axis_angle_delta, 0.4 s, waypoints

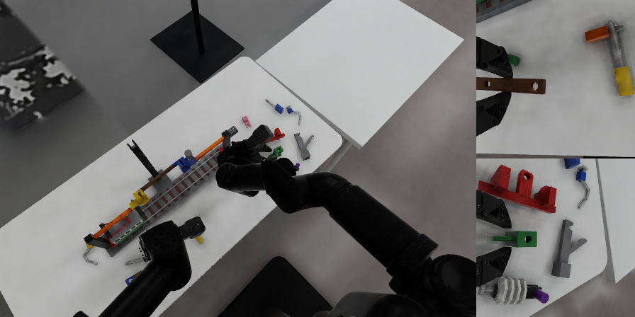R 478 -395 30, -17 -68 -71, -97 25 -1, 27. L 456 146 62, 3 25 -97, -97 25 3, 18. Camera 242 6 1053, 28 -27 -92, -69 -72 0

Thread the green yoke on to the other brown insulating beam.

right position: 0.0 0.0 0.0; rotation: 0.11 0.16 0.98 0.2; gripper: 0.0
left position: 0.0 0.0 0.0; rotation: -0.21 -0.93 0.29 0.1; gripper: 0.0
